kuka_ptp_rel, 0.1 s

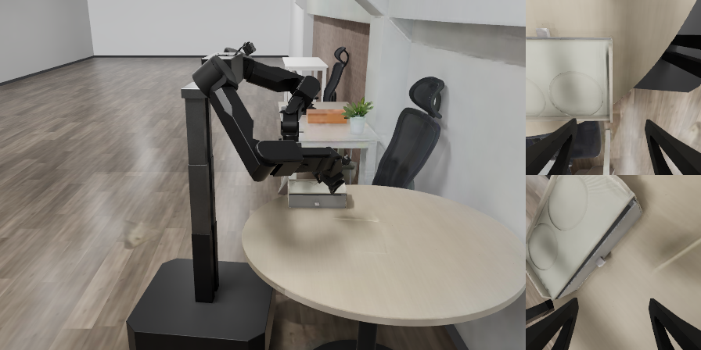R joints -39 34 60 -82 -73 12 65, 530 -110 134, -4 50 -86, 69 -61 -39, 69. L joints 68 -22 -113 116 62 17 -72, 370 38 166, 0 0 -100, -100 -7 0, 69. Torso joints 29. Base. Camera 488 -1817 799, -11 93 -34, 99 12 0

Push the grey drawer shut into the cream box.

END
